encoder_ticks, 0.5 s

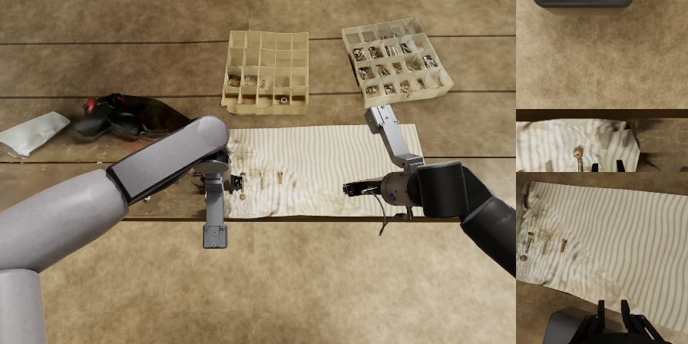R joints 70 58 -72 -99 127 52 -43, 505 -185 111, 40 28 -87, 24 -95 -20, 20. L joints -95 18 115 -66 13 -37 -59, 530 90 37, 16 0 -99, -3 100 0, 22. Camera 156 -7 858, 46 2 -89, 1 -100 -2
2846,2713,1233,917,3493,2639,1555,20,972,2255,3356,1302,2194,1623,1380,22

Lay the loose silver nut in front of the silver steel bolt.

2846,2713,1233,917,3493,2639,1555,20,964,2306,3364,1273,2209,1617,1391,22
